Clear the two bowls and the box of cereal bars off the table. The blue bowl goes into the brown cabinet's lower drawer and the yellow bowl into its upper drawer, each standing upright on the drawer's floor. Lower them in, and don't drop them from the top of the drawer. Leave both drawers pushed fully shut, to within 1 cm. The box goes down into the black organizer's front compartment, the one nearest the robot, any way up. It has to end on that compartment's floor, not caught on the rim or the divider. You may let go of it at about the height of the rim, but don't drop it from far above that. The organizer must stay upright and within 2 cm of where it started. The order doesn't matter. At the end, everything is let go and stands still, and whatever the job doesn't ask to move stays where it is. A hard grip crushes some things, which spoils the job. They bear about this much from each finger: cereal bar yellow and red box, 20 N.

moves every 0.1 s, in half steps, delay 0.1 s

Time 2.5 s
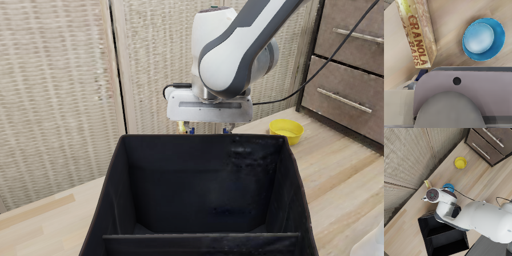C532 R510608398500600499600500494070e579479343

R482506523500496500500
R464510545500492500500
R454512559499488498500
R457510556499486498500
R458506551500488500500
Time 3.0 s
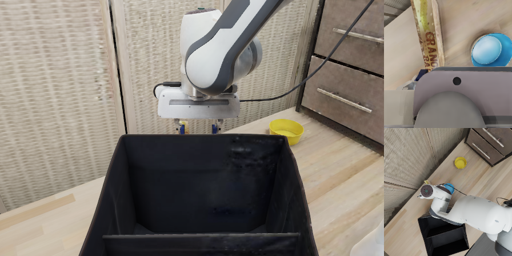C532 R501610408500600500600500502070e573483351

R458510553500488500500
R469536541499490498495
R479556526499494498495
R492560509500498500495
R497548505503500501495
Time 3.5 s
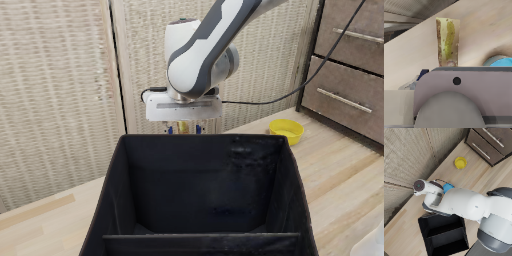C532 R494621417500600499600500508065e565489360

R500520500502500499495
R499504498500500500495
R500496500500500500495
R502496499500500500495
R502498499500498500495
